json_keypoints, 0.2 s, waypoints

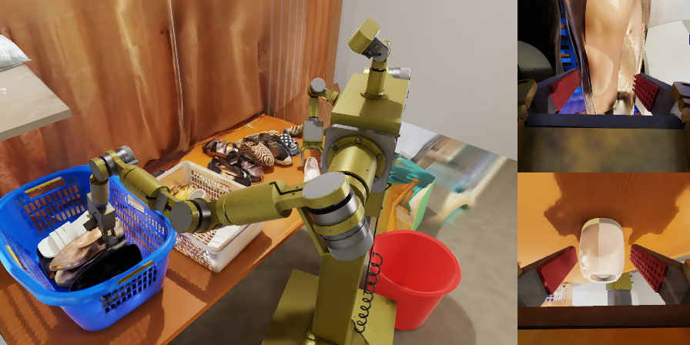R 242 -413 32, -20 60 -78, -94 -33 -2, 72. L 743 357 93, 33 -11 -94, 86 -36 35, 69. Camera -71 994 966, 31 -76 -56, -93 -38 0
{"right": {"points": [265.1, -484.1, 125.8, 285.0, -397.3, 33.2, 198.4, -427.8, 31.5]}, "left": {"points": [702.6, 370.6, 204.9, 781.0, 341.4, 108.2, 704.5, 373.2, 77.1]}}

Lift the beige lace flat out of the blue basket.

{"right": {"points": [266.8, -489.7, 133.9, 287.1, -402.7, 41.4, 199.4, -433.6, 39.7]}, "left": {"points": [700.7, 371.3, 212.4, 761.5, 349.5, 108.5, 720.1, 366.7, 91.7]}}
